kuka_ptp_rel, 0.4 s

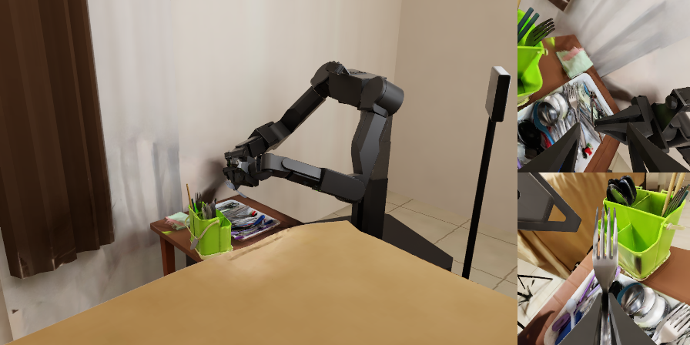R joints -39 19 51 -69 -57 23 31, 524 13 170, 37 81 -45, 81 -52 -28, 6. L joints 27 -12 -15 87 63 8 -64, 535 72 234, 47 -74 -48, -30 -65 70, 46. Camera 1048 1676 868, -33 -88 -34, -94 35 0

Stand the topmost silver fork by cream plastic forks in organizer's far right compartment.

R: PTP_REL {A1 -0.10, A2 -0.05, A3 0.10, A4 0.11, A5 -0.08, A6 -0.01, A7 -0.09}
R: GRIP(0.0)
L: GRIP(47.5)
